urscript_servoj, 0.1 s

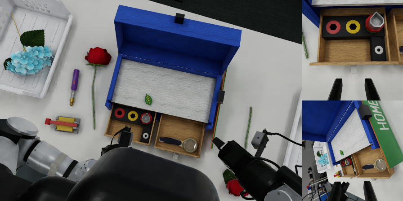R joints 5 -15 -19 -126 -66 80 -69, 261 -190 215, 43 63 -65, -24 -61 -75, 37. L joints -39 33 -91 -117 -13 93 -17, 161 89 83, 49 5 -87, 8 -100 -1, 37. Camera 168 -9 1071, 19 6 -98, 30 -95 0
servoj([0.0870, -0.2652, -0.3230, -2.2042, -1.1537, 1.3970, -1.2115]) # right
rq_move(152) # right
servoj([-0.6739, 0.5825, -1.5889, -2.0407, -0.2306, 1.6233, -0.3016]) # left
rq_move(151) # left

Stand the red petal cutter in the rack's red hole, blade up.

rq_move(149) # right
servoj([-0.7059, 0.6209, -1.5112, -2.1311, -0.0956, 1.6386, -0.2543]) # left
rq_move(150) # left
